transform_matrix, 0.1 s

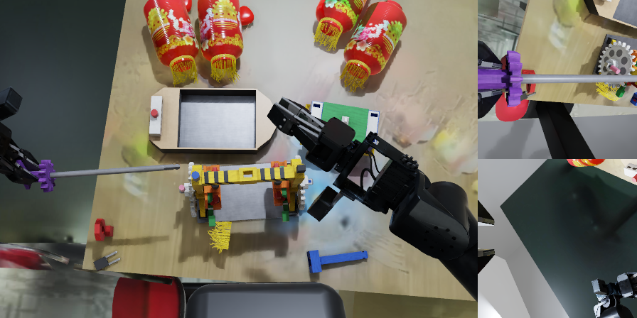R 423 -52 408, 60 80 -3, -56 44 70, 26. L 359 441 218, -39 -52 -76, -87 -6 49, 23. Camera 155 20 1162, 24 0 -97, 0 -100 0
right matrix: -0.569 -0.565 0.597 0.423 0.401 0.444 0.801 -0.052 -0.718 0.696 -0.027 0.408; gripper: 0.026
left matrix: 0.304 -0.869 -0.390 0.359 -0.852 -0.065 -0.520 0.441 0.427 0.490 -0.760 0.218; gripper: 0.023

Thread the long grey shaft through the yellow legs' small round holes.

right matrix: -0.569 -0.564 0.599 0.423 0.401 0.445 0.801 -0.052 -0.718 0.696 -0.028 0.408; gripper: 0.027
left matrix: 0.303 -0.867 -0.395 0.359 -0.854 -0.064 -0.516 0.442 0.422 0.493 -0.761 0.203; gripper: 0.000
